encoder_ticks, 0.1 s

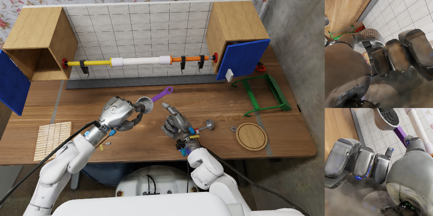R joints -90 -24 -16 -138 57 -11 -28, 436 -41 237, 59 72 37, -51 -2 86, 32, tips -46 -144 240, -43 -184 240, -19 -147 138, 2 -149 134, 22 -156 126. L joints 83 29 0 -131 64 -25 -2, 415 38 224, 46 -45 -76, 78 -20 59, 0, tips -63 164 219, -65 173 221, -35 155 128, -17 158 123, 1 165 116. Camera 19 -17 903, 52 -2 -85, -5 -100 0
1021,1771,1864,475,2700,1918,1735,32,-46,-144,240,-43,-184,240,-19,-147,138,2,-149,134,22,-156,126,2990,2380,2049,557,2781,1766,2028,0,-63,164,219,-65,173,221,-35,155,128,-17,158,123,1,165,116

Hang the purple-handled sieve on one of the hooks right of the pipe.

1027,1778,1860,477,2704,1914,1727,35,-46,-144,240,-42,-183,240,-19,-147,138,2,-150,134,22,-156,126,2990,2380,2049,557,2781,1766,2028,0,-64,164,219,-65,173,222,-35,155,128,-17,158,123,1,165,116
